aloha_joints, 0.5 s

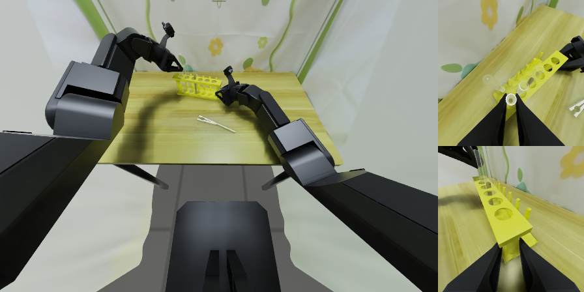R joints -40 5 27 -60 -23 28 28, 731 21 41, 61 69 -38, 75 -66 0, 29. L joints 63 -19 -19 36 38 -58 -58, 779 195 127, 42 -59 -69, -81 -58 0, 15. Torso joints 120. Base. Camera 217 26 426, 49 -1 -87, 0 -100 1
[1.105, -0.333, -0.332, 0.633, 0.662, -1.015, -1.012, 0.15, -0.704, 0.082, 0.468, -1.044, -0.404, 0.488, 0.496, 0.29, 0.120, 0.000, 0.000, 0.000]

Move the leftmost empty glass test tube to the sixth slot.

[1.105, -0.333, -0.332, 0.633, 0.662, -1.014, -1.012, 0.06, -0.714, 0.078, 0.464, -1.041, -0.407, 0.484, 0.496, 0.13, 0.120, 0.000, 0.000, 0.000]
